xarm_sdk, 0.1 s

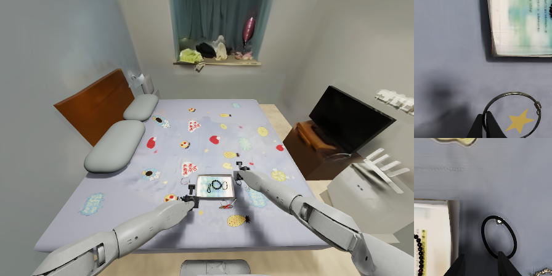R 652 -188 99, 37 1 -93, 1 -100 -1, 26. L 466 156 106, 38 -5 -92, -5 -100 4, 4. Base. Camera 155 62 1022, 71 0 -70, 0 -100 0
right.set_servo_cartesian([651.5, -187.6, 99.0, -179.3, -21.9, 0.2])
right.set_gripper_position(243)
left.set_servo_cartesian([466.2, 156.3, 105.8, 177.6, -22.2, -1.7])
left.set_gripper_position(33)
base.move(0.0, 0.0, 0.0)

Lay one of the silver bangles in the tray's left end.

right.set_servo_cartesian([646.7, -185.3, 104.5, -176.5, -20.5, -6.6])
right.set_gripper_position(362)
left.set_servo_cartesian([472.0, 154.1, 94.8, 180.2, -21.4, -8.3])
left.set_gripper_position(0)
